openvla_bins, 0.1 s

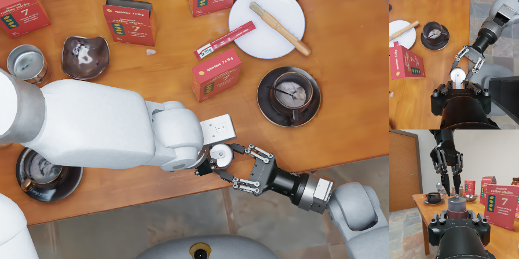R 47 57 1203, -92 -35 19, 38 -90 20, 52. L 34 52 1149, 25 14 96, 27 94 -20, 30. Camera 1273, 0 -21 -98

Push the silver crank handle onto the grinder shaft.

128 128 128 128 128 128 28 127 127 125 132 140 126 101
